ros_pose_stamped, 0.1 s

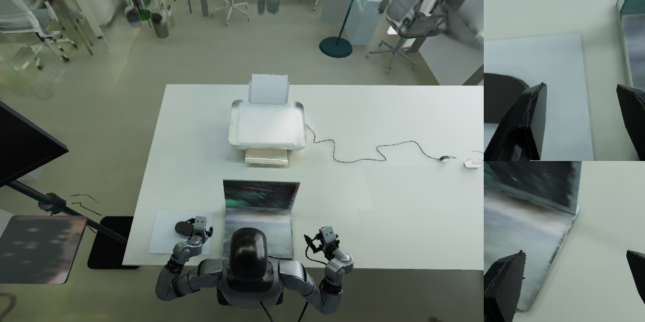R 167 -270 188, 73 35 -59, 40 -91 -5, 80. L 202 210 106, 66 -6 -75, -9 -100 0, 55. Camera -92 21 1204, 51 2 -86, 3 -100 -1
right_pose: {position: {x: 0.1674, y: -0.2699, z: 0.1882}, orientation: {x: -0.874, y: -0.172, z: -0.440, w: 0.116}}
right_gripper: {position: 0.0798}
left_pose: {position: {x: 0.2022, y: 0.2096, z: 0.1058}, orientation: {x: 0.934, y: -0.043, z: 0.354, w: 0.018}}
left_gripper: {position: 0.0552}

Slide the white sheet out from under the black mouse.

left_pose: {position: {x: 0.2045, y: 0.2027, z: 0.1020}, orientation: {x: 0.937, y: -0.035, z: 0.346, w: 0.016}}
left_gripper: {position: 0.0543}
